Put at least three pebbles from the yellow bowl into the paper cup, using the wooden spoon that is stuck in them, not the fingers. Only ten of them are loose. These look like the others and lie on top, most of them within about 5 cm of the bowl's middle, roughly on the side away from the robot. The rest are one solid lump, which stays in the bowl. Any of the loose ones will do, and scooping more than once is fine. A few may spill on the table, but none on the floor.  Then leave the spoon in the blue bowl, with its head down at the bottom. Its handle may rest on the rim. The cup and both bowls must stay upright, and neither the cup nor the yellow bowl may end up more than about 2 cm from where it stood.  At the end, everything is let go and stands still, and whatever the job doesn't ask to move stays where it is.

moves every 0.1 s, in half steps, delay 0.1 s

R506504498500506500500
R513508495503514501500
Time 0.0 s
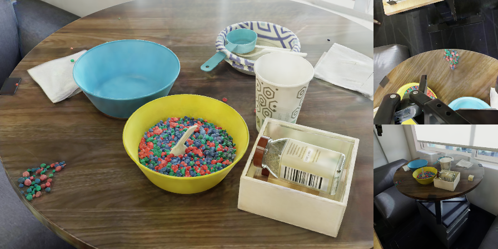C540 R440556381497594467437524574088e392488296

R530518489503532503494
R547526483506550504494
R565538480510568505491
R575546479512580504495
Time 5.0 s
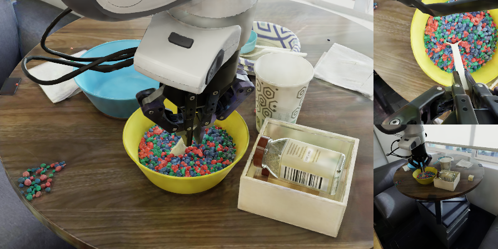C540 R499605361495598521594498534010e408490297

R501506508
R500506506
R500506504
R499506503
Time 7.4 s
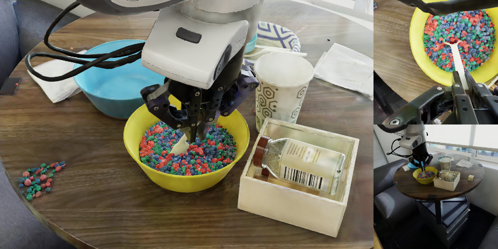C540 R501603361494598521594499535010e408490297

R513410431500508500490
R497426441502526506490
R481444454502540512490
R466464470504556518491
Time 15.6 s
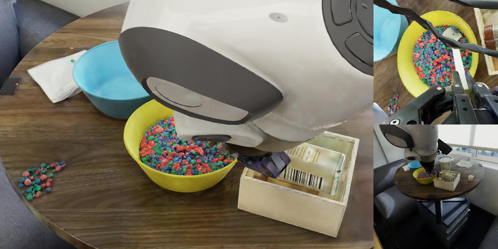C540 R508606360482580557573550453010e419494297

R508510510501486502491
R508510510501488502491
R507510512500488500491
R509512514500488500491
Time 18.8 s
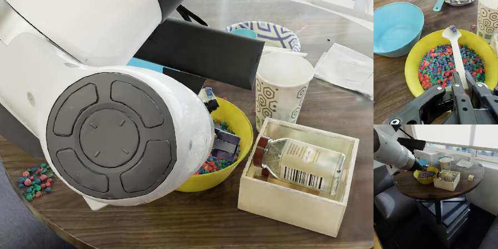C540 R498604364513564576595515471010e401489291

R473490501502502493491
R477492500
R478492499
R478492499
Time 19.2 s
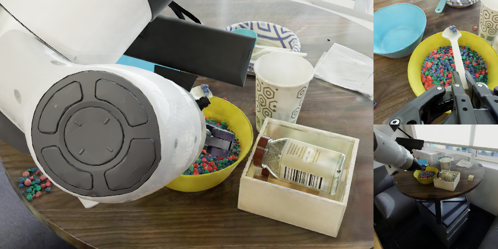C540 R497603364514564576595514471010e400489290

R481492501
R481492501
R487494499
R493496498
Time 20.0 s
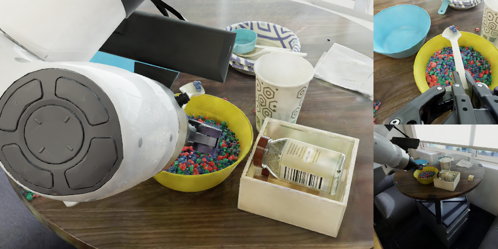C540 R494602364516563576595512470010e397488289

R504504500
R504504500
R504504500
R504504500
R503504501
R503504503
R503502503
R503500503
R503498503
R503498503
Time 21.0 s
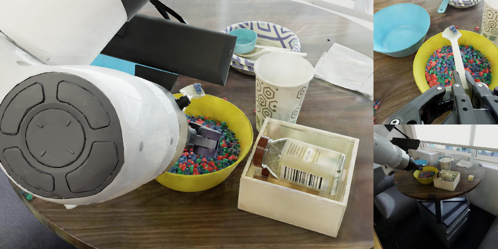C540 R494603364516563576595512470010e397488289

R505498502
R503498503
hold
hold
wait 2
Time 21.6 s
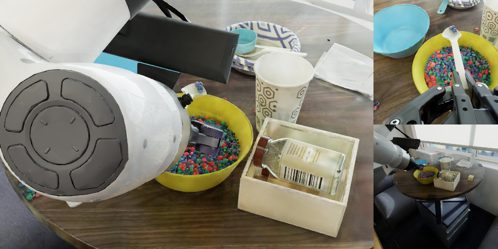C540 R494602364516563576595512470010e397488289

hold
R504490500
R509482501
R525462504499498498491
R536446506497496497491
R560438508496494495491
R579436511495494493491
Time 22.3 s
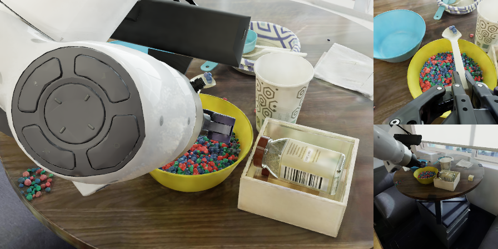C540 R499598365517563576595509471010e398488289

R603452513495494491491
R619472516492492490491
R619494516493492492491
R613506516493492492491
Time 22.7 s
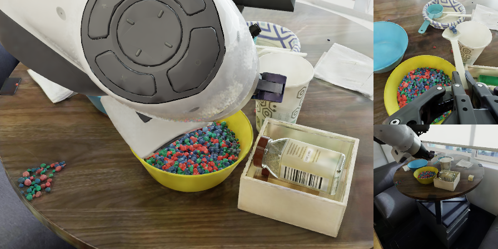C540 R513589368520563575596501473010e402489291

R586512513494492496491
R563510509495492498491
R536506504496492500491
R518502498498494501491
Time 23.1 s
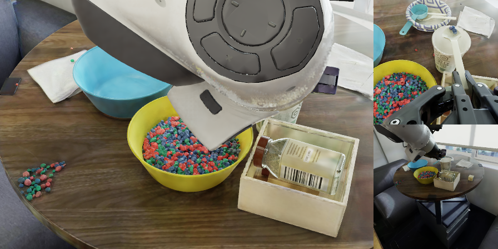C540 R526590370522564573597497475010e412491296

R505498496498494501491
R500496494
R495496493
R495498493
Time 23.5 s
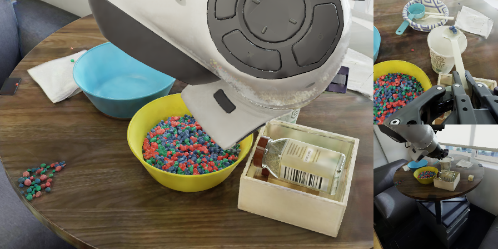C540 R527590370521565573597496475010e414492297

R496498495
R497498497
hold
R497498503
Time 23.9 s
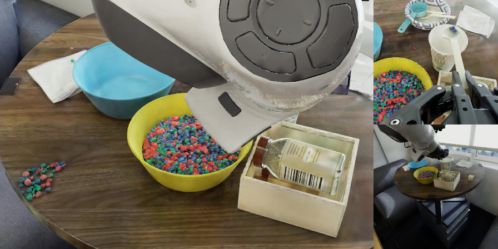C540 R527590369520565573597496477010e414492297

R497498503
hold
hold
hold
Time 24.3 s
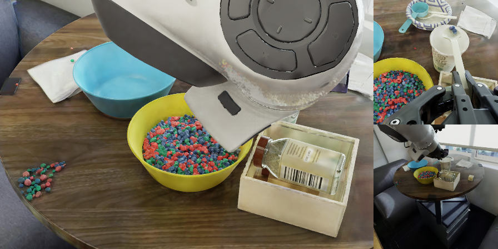C540 R527590370519565573597496478010e414492297

hold
hold
hold
hold
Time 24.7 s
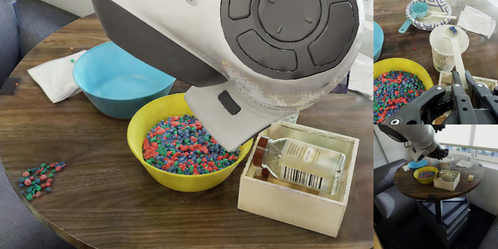C540 R527590370519565573597497478010e414492297

R503498508490500502491
R504496516478500504491
R509496531459500504491
R517496545444500504491
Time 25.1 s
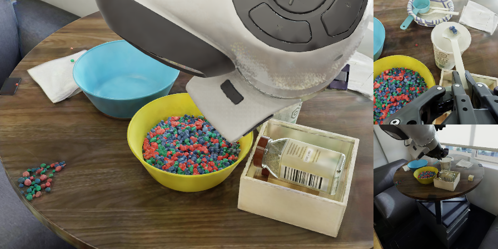C540 R527590370517570569598498479010e414492297

R520502554433496497491
R525510561429492492491
R530512564431486487491
R532510563433480486491
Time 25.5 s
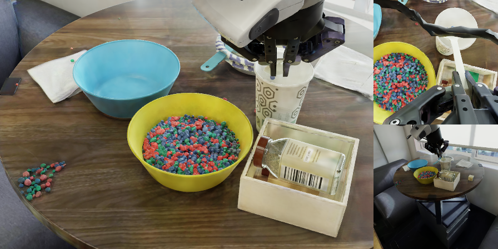C540 R527588375515590541598490485010e415493301

R530504559436474489491
R532498557439470491491
R529498549451474495491
R527502543463478497491
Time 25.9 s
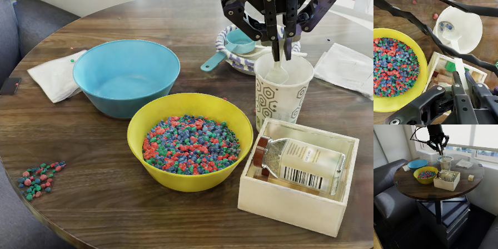C540 R528588382519598512598481502010e420497308

R522506530477486500491
R518510519487492500491
R511510513494494502491
R505508509496496501491
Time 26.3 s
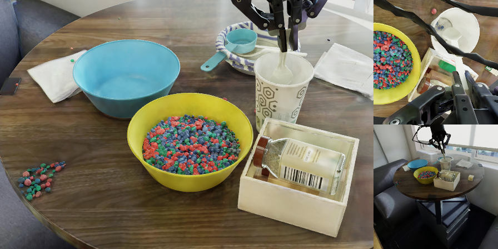C540 R531587386520598502598480510010e424500314

R500506511497496503491
R498506511497494503491
R498506511499494503491
R500506511
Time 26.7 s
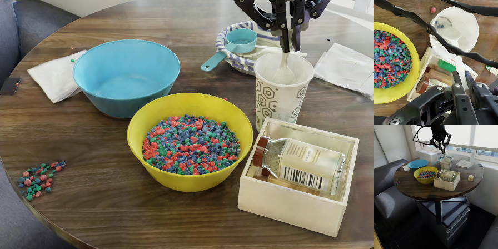C540 R531588386519598500598481510010e425501314

R500504504
hold
hold
hold
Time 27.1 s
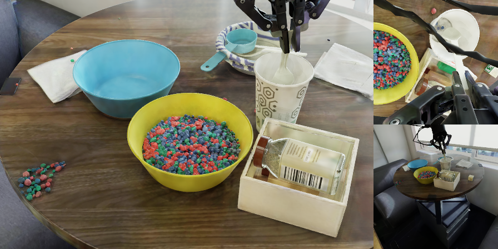C540 R532588387519598500597481512010e425501315

R496500501
R496500501
hold
hold
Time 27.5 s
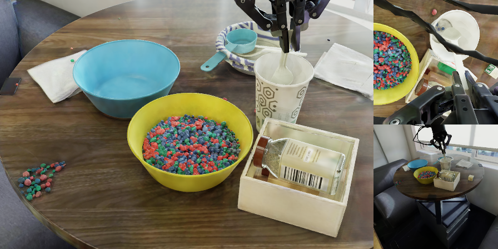C540 R532588387519598501597481512010e425501315

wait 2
R498492494502504499491
R497484491504506500491
R495462481510510503491
R491440469515516505491
R480428463519520506491
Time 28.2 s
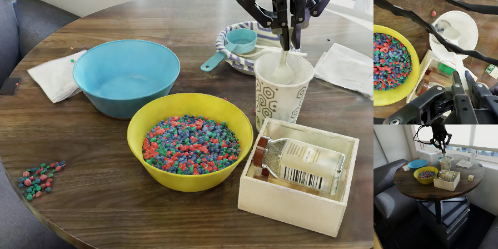C540 R532587387518598503598482510010e425501314

R470424460522522507491
R434448471522522509491
R400474484522522509491
R365502499522522509491
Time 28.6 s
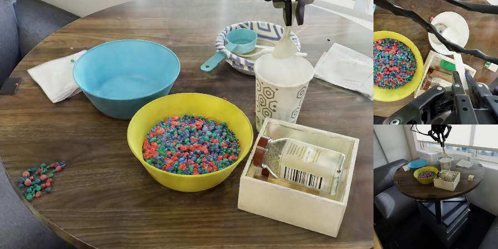C540 R529576383514598512599486499010e420497309

R344518511522522509491
R333526517524522508491
R332530517524522506491
R344540511524522506491
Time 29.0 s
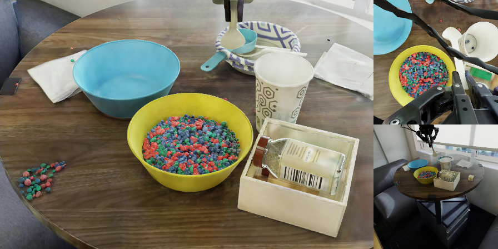C540 R510577387508597522599493490010e410492302

R357550506521522505491
R377570501518520504491
R393584499518518502491
R403594497516518503491
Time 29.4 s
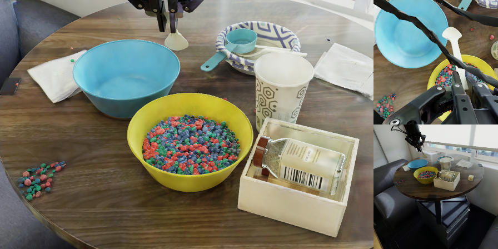C540 R490585391505595531599500483010e401489296

R408596500514516503491
R412594498513514501491
R417590501513512501491
R432578495510510498491
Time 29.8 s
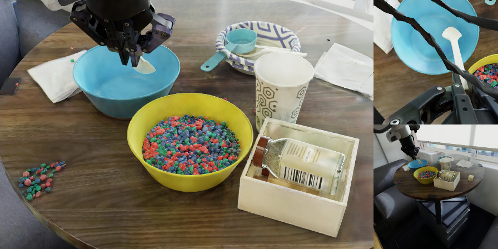C540 R477599394503593537597506477010e399489295

R449568489508508497491
R473554484504506494491
R489546481504504494491
R498534482502504493491
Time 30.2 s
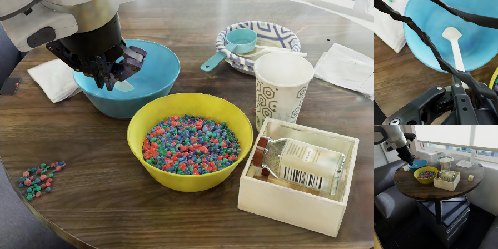C540 R469609393502591541596509475010e399489296

R501526485500502494491
R502516489500502494491
R503510490500502494491
R504508492500502494491
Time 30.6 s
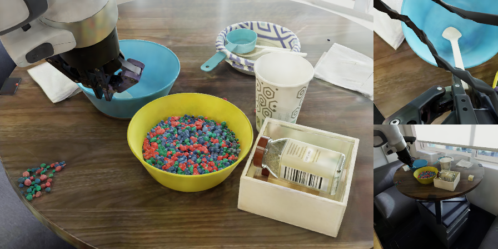C540 R468612392502591541596509474010e399489297

R504508492500502494491
R504508492500502494491
R501508491
R500504494
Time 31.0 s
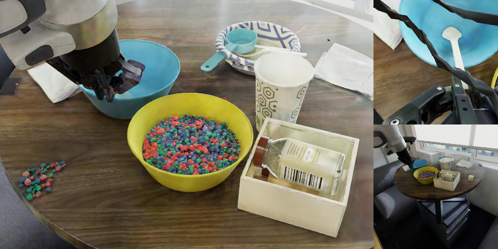C540 R469612392504591541596508474010e399489297

hold
hold
hold
hold
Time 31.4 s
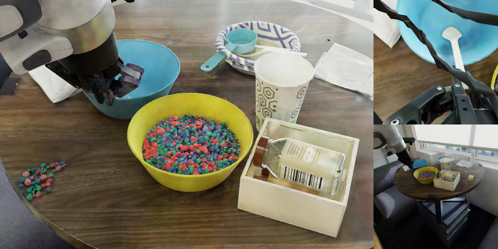C540 R469613391505591541596507474010e399489297

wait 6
R498498501500500500526
R498498501500500500526
R498500501500500500524
R497500499500500500515
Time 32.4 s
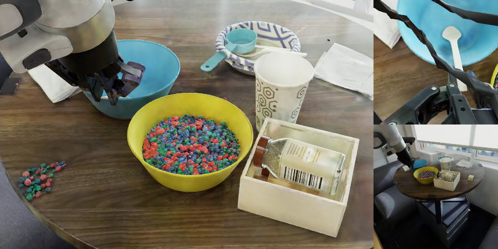C540 R469612391505591541596506474024e399489297

R497502499500500500506
hold
hold
hold
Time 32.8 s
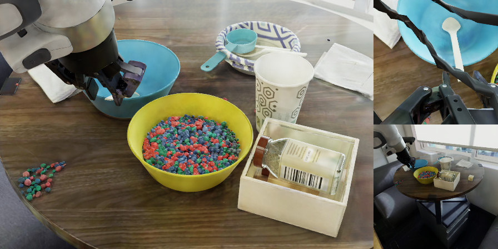C540 R469612391505591541596507474035e399489297

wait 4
R500488496500500500505
R501478491500500500505
R499456481500500500515
R498436471498500501512
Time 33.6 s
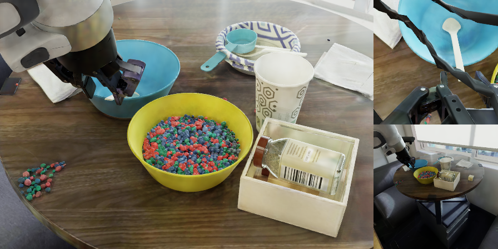C540 R469611391506591542596506474042e398489296

R495412463497500503524
R494394460497502503516
R494384460497502503530
R494382462497502503522
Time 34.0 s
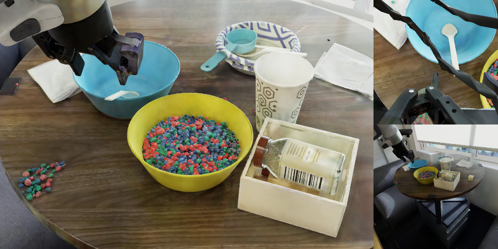C540 R468599389506590543597506475065e392488288

R495406468495502504519
R499430475494504502510
R503462484492504503500
R507484489491504503500
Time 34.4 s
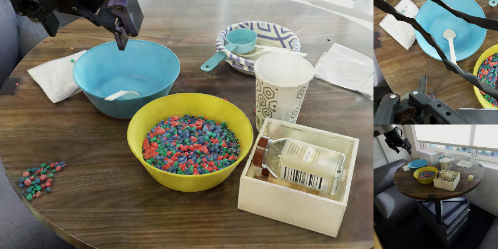C540 R467585386506589545597506475088e384489279

R507498491491502503500
R510500492491502503500
R512500491492504503500
R512500493492504503500
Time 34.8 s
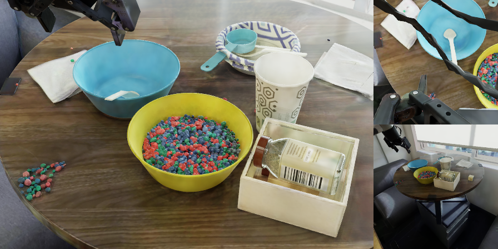C540 R466584385506590544597506475088e382489278

R511498496493502505500
R509498501
R508500504
R506504504
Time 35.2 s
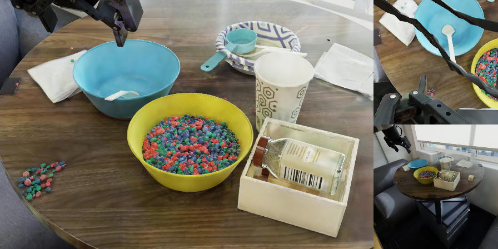C540 R467583384505591541596507474088e382489279

R501506504
R499504503
hold
hold
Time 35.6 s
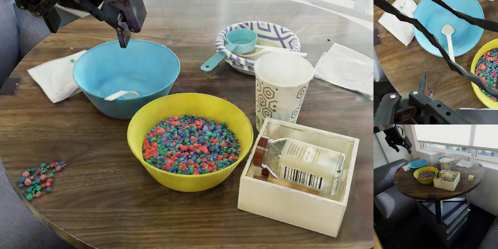C540 R468584384504591541596507474088e383489280

hold
hold
hold
hold
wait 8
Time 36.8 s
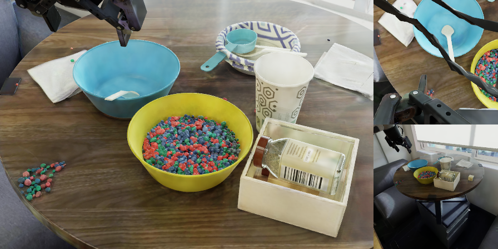C540 R468584384504591541596507474088e383489280

done
